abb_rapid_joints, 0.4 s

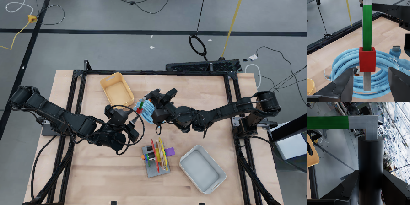R joints 7 99 58 40 52 -65, 81 13 280, 71 71 -1, 30 -29 91, 20. L joints -23 83 62 -29 -59 -45, 2 92 246, 66 -63 -41, -69 -73 0, 34. Camera -301 6 1029, 42 0 -91, 1 -100 0
T_ROB_R: MoveAbsJ [7.2,99.4,58.0,40.0,51.6,-64.6], vmax, fine, tool0;
T_ROB_R: g_MoveTo 19.9;
T_ROB_L: MoveAbsJ [-22.6,82.8,62.0,-29.1,-58.8,-45.4], vmax, fine, tool0;
T_ROB_L: g_MoveTo 33.5;

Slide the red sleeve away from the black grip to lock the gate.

T_ROB_R: g_MoveTo 0.0;
T_ROB_L: MoveAbsJ [-26.0,82.1,64.4,-36.3,-61.1,-50.8], vmax, fine, tool0;
T_ROB_L: g_MoveTo 33.7;
